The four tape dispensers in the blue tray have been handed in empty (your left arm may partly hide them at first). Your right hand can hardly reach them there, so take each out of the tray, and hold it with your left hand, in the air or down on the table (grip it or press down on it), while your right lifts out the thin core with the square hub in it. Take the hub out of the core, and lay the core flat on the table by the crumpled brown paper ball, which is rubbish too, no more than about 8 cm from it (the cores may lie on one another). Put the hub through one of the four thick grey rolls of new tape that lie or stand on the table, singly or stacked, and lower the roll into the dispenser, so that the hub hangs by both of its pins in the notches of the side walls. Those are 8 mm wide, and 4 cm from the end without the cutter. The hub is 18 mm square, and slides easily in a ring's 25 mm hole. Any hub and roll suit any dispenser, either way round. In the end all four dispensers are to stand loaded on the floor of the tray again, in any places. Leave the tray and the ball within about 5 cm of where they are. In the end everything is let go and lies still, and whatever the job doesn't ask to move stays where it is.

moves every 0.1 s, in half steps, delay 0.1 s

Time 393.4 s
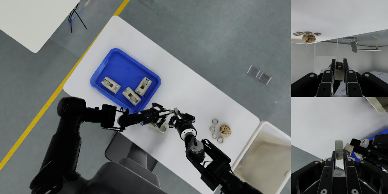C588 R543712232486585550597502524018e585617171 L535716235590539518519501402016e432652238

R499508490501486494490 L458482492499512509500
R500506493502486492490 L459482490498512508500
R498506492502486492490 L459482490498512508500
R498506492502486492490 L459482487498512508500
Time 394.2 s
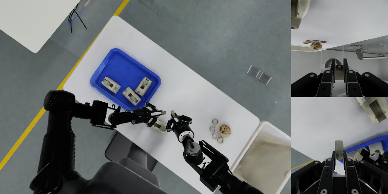C588 R539714228482586548593500536018e584615173 L524716234587549511512502401016e425644243

R495506492504486493490 L459482487498512508500
R497506493504486493490 L461482488498512508500
R497506493504486493490 L461482488499512509500
R497506493504486493490 L459482487499512509500
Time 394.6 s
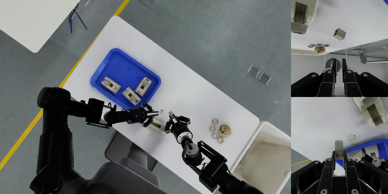C588 R537715227480586547591498541018e584615173 L518716233584553507508502400012e423640245

R495506492502486492490 L459482487499512509500
R500500500500500500490 L500500500500500500500
R500500500500500500490 L500500500500500500500
R503500502 L509500501
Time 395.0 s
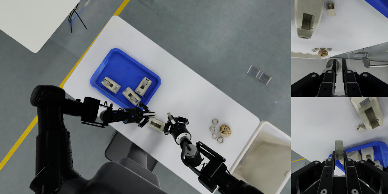C588 R536715225479586546589497546018e583615174 L513716233582557505505502400012e420636247

R507498504 L508496498
R509498505 L509494496
R510500506 L510492494
R510500506 L512492495
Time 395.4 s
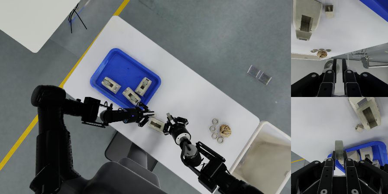C588 R535715225478586546589498546018e583615174 L513716233581558506505503400012e420637246

R512500507 L512490495
R512500507 L512490495
R513500505 L511490497
R511500504 L508492498
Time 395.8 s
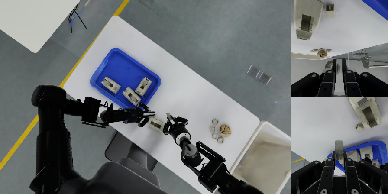C588 R535715226478586546589498546018e583616174 L514716233582557506505502400012e421637246

R508502502 L505494499
R504502500 L504496500
hold
hold
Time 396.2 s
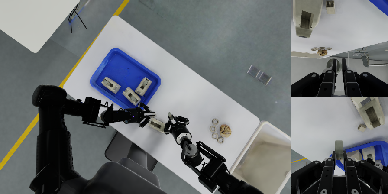C588 R536715226479586547589497545018e584616173 L515715233583556506505502400012e421637246

hold
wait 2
L479500508500500500517
L462496517500500500517
L445494526500500500511
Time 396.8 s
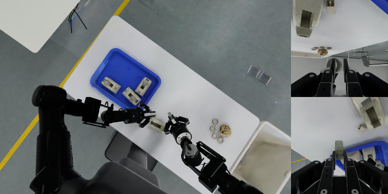C588 R537715226480586547589497545019e584616173 L514715233583556505505502400021e420637246

L431494531
L429494530
L430494528
L436494525
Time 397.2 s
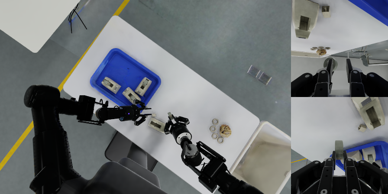C588 R537715226479586547589497545019e584616173 L508714236583556505505502400028e416633246

L451496520
L458496517
L461498514
L464498514
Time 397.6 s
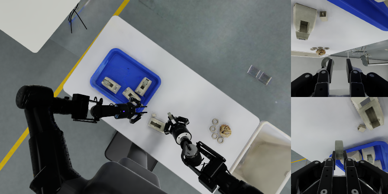C588 R536715226479586547589497545019e584616173 L503713239583555505505502400028e413630246

L467500513
L470500512
L470500512
L472500511
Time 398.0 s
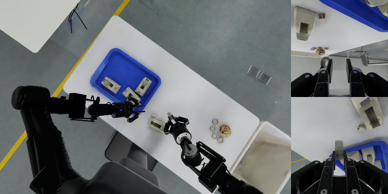C588 R536715226479586547589497545019e583616173 L500713240583555505505502400028e411629246

L476502509
L483502506
L486504503
L489504503
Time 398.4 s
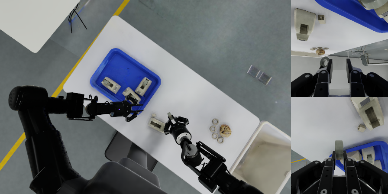C588 R536715226479586547589497545019e583616173 L498712241583555505505502400028e410628246

L492504502
L492504502
L495502501
hold
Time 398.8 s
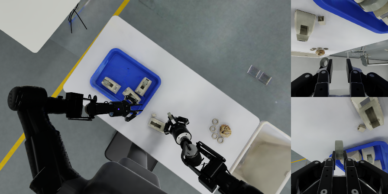C588 R536715226479586547589497545019e583616173 L497713241583556505505502400028e410627245

hold
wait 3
R531532486497506501490e508516486
R599604440491518504490e523548453
R659672373483524501490e536578416
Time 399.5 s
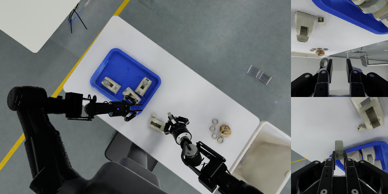C588 R538717225480586547590497544019e584618172 L496713241583556505505502400028e409627245

R647660378483522501490e533572422
R640654358483516501490e528568421
R600610387487510499490e519548441
R567576414491506499490
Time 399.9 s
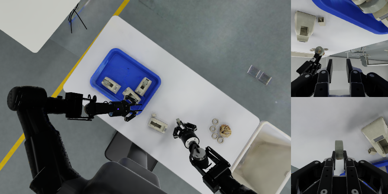C588 R554734213483588543593501536018e587624165 L497713241583556505505502400028e409627245

R542548441493504500490
R525530461
R516520472
R511514481
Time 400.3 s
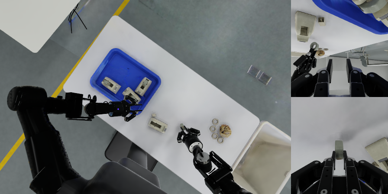C588 R558739207483589542594501535018e588627162 L497713241583556505505502400028e409627245

R505508487
R501504494
hold
R498498503
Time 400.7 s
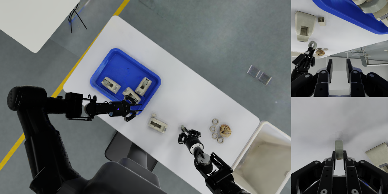C588 R560741204483590541594502534018e588627160 L497713241583556505505502400028e409627245

R497496505
R496496507
R496496507
R497496505
R497496505
R497496505
R499498506
hold
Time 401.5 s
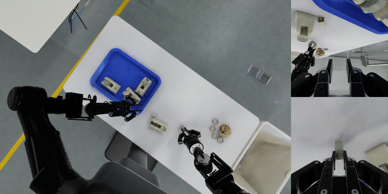C588 R559740205483590541594502534018e588627161 L497713241583556505505502400028e409627245

hold
hold
hold
hold
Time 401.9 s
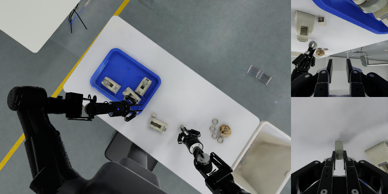C588 R559740205483590541594502534018e588627161 L497713241583556505505502400028e409627245

R504506498
R501510498
R499516497
R498520496
R494518494
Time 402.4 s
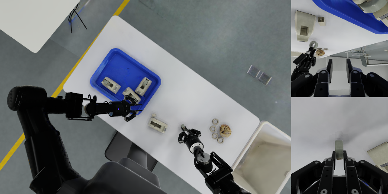C588 R560741206484590541594501534018e588628161 L497713241583556505505502400028e409627245

R497514493
R495508492500498500522
R497506493500498500522
R495504492499498502518
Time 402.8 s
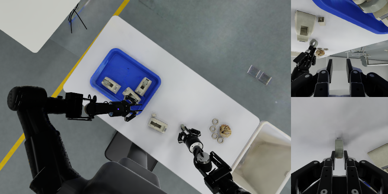C588 R560742206484590541594501534028e587629161 L497713241583556505505502400028e409627245

R497504493
R497504493
R496502495
R498502496
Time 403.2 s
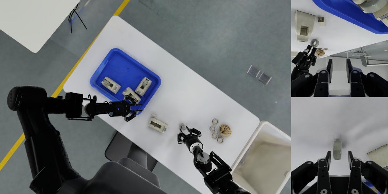C588 R560743205483590541594501535039e587629161 L497713241583556505505502400028e409627245

R499490497
R500478496
R503468495
R508458495
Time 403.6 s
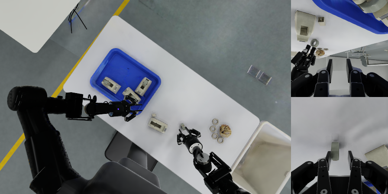C588 R559742204482590540594503535039e588628160 L497713241583556505505502400028e409627245

R510454494
R511452493
R511450493
R510450494
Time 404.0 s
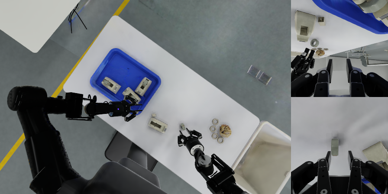C588 R559738203482590540594503535039e590625160 L497713241583556505505502400028e409627245

R510448494
R509448496
R509448496
R509448496
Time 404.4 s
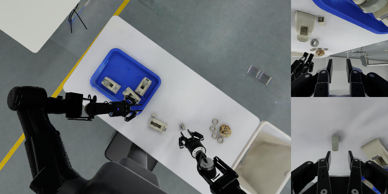C588 R559733202482590540593503535039e592621158 L497713241583556505505502400028e409627245

R509446496
R509446496
R508446498
R508446498
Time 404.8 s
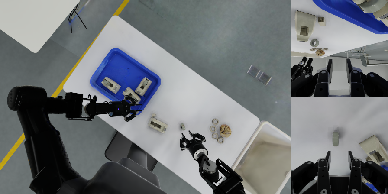C588 R560727201482590540593503535039e594616157 L497713241583556505505502400028e409627245

R507458500
R507468500
R508478502
R508486502
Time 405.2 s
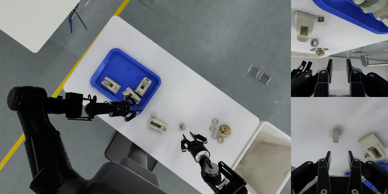C588 R560723201482590540594503535039e595613155 L497713241583556505505502400028e409627245

R507490504
R505492503
R505494503
R503496502
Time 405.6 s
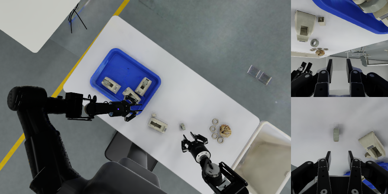C588 R561721201482590541594502535039e595612155 L497713241583556505505502400028e409627245

hold
hold
hold
hold
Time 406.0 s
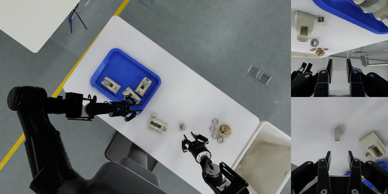C588 R561721201483590541594502535039e596611155 L497713241583556505505502400028e410627245

L502500501e502500501
L506500506497496501500e503502502
L513502510496490500500e510504503
L522502518491484499500e515508506
L530504525487476499500e521512508
L537506531482470499500e529516510
L543508537478464498500e535518512
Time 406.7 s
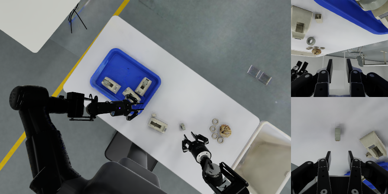C588 R561721201483590541594502535039e596611155 L499713243583556508511499401028e411628246

L547512542473458498500e541520513
L551516544470454499500e549522515
L552520545467448501500e555522517
L552524545463444504500e561522515
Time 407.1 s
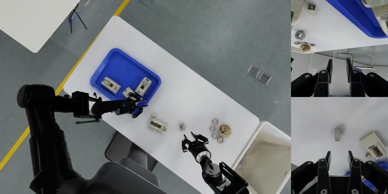C588 R561721201483590541594502535039e596611155 L504714248581556516526489404028e415630247

L552532542459442506500e565522516
L549538536456440507500e571522514
L543544526453440509500e575520514
L540550515451438513500e581518513
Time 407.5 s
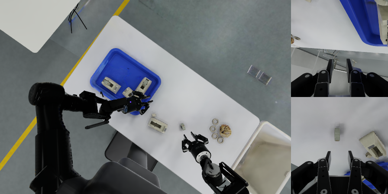C588 R561721201483590541594502535039e596611155 L510717254576560525547476415028e422633249

L535554504449438516500e583516512
L529558490448440520500e585514509
L523560477447442522500e586512507
L518560462445444526500e586510504
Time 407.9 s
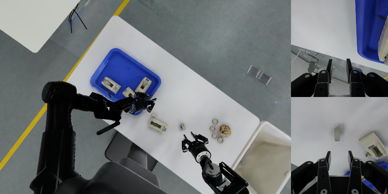C588 R561721201483590541594502535039e596611155 L515723256564571530569463438028e432635251

L512558449446446528500e585506502
L507556437448450529500e584504499
L502552427449454530500e583502498
L499546420449456530500e579500496
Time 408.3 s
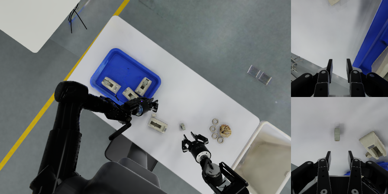C588 R561721201483590541594502535039e596611155 L516730251550582526584461462028e442636251

L496540414451460531500e576498494
L492534412454464531500e571496494
L490528411458468531500e565496492
L488522414462472529500e561496492
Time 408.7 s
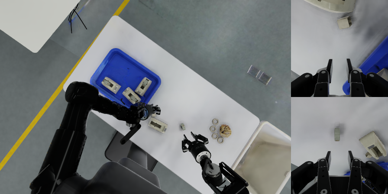C588 R561721201483590541594502535039e596611155 L515735243539591518592465480028e449636251

L490516419467476524500e552496491
L489512428472480523500e545496492
L491508441477484519500e536496494
L493504454483490513500e528496496
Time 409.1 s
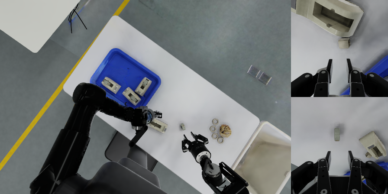C588 R561721201483590541594502535039e596611155 L514737234527596508596473495028e455636250

L495502469488494509500e518496497
L496502479491496507500
L497502486495498504500
L498500492
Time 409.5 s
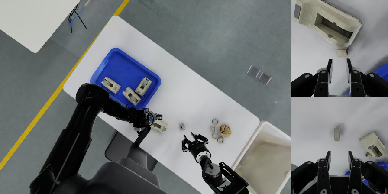C588 R561721201483590541594502535039e596611155 L514737231524597505597476499028e457635249

L499500495
hold
hold
hold
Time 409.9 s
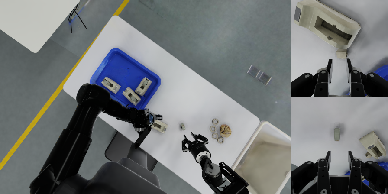C588 R561721201483590541594502535039e596611155 L513738230523597504597477500028e458635249

hold
hold
L499500502500500500513
L499500502500500500513
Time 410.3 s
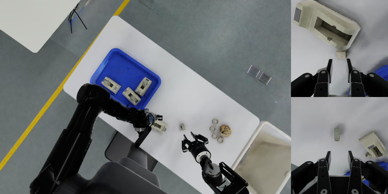C588 R561721201483590541594502535039e596611155 L513738230523597503597477499030e458635249

L500500500500500500509
hold
hold
hold
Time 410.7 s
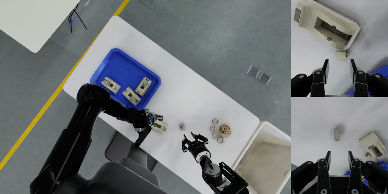C588 R561721201483590541594502535039e596611155 L513738230523597503597477499040e458635249

hold
L503518502
L505532503
L506540501
L507542497
L504542498
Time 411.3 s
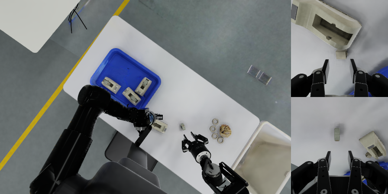C588 R561721201483590541594502535039e596611155 L514741231522597504597478500040e458637248

L504540498
L504536498
L502528497
L503526495
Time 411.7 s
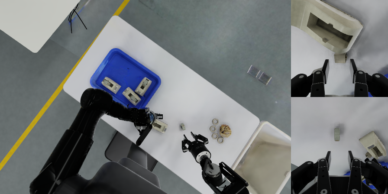C588 R561721201483590541594502535039e596611155 L514745231522597504597478500040e459640246

L503524495
L503522495
L503522495
L503516495
